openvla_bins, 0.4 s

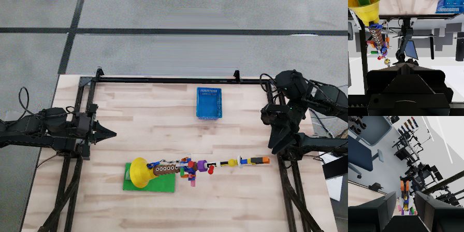R 284 91 700, -56 79 -23, -54 -56 -63, 30. L -209 63 846, 97 11 21, 2 -91 41, 0. Camera 1045, 0 -42 -91

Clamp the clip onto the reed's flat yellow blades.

128 123 139 157 116 137 99 128 128 128 128 128 128 0
